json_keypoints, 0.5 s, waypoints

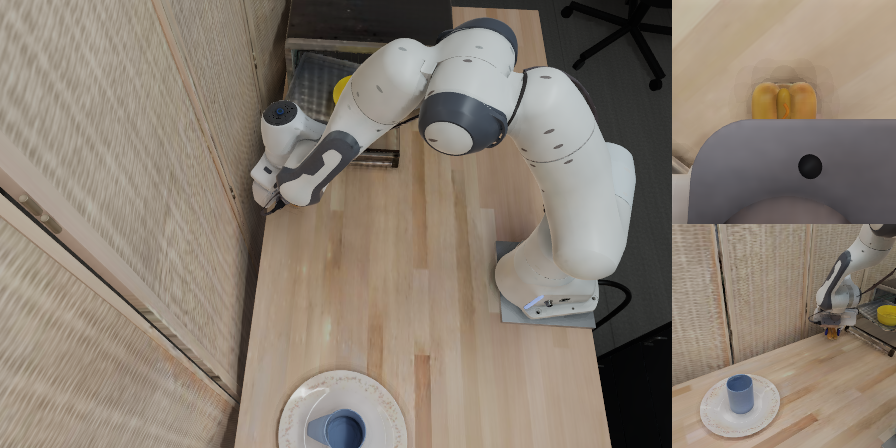R 565 -201 24, 0 0 -100, 61 80 0, 46. Camera 412 447 1127, 3 -45 -89, -100 -7 0
{"arm": {"points": [564.0, -201.5, 143.6, 544.5, -227.7, 23.4, 584.7, -174.9, 23.7]}}

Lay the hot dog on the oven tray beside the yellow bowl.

{"arm": {"points": [566.5, -225.9, 210.1, 560.0, -234.2, 90.2, 574.1, -220.0, 90.1]}}
